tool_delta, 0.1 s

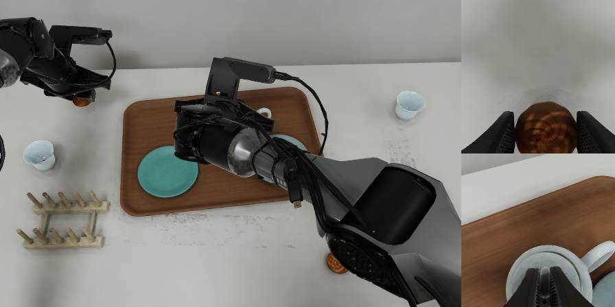R -5 561 472, 19 66 72, 96 1 -27, 7. L -313 615 560, 3 94 34, 100 0 -9, 38. Camera 672, -1 83 56, 100 2 0

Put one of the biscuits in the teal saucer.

R496501505500499500494 L500499499500500500495
